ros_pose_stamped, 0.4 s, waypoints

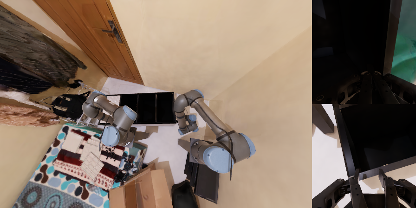R 299 -143 362, 2 50 -86, 99 -11 -4, 45. L 127 645 286, -48 6 -88, -87 -15 46, 0. Camera 71 -20 1598, 31 15 -94, 18 -98 -10
right_pose: {position: {x: 0.2989, y: -0.1430, z: 0.3623}, orientation: {x: -0.721, y: -0.642, z: -0.182, w: 0.187}}
right_gripper: {position: 0.0445}
left_pose: {position: {x: 0.1274, y: 0.6453, z: 0.2856}, orientation: {x: 0.731, y: -0.636, z: -0.207, w: 0.137}}
left_gripper: {position: 0.0003}

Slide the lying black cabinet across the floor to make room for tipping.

right_pose: {position: {x: 0.2990, y: -0.1433, z: 0.3617}, orientation: {x: -0.721, y: -0.642, z: -0.182, w: 0.187}}
right_gripper: {position: 0.0437}
left_pose: {position: {x: 0.1175, y: 0.6410, z: 0.2853}, orientation: {x: 0.732, y: -0.633, z: -0.206, w: 0.143}}
left_gripper: {position: 0.0002}
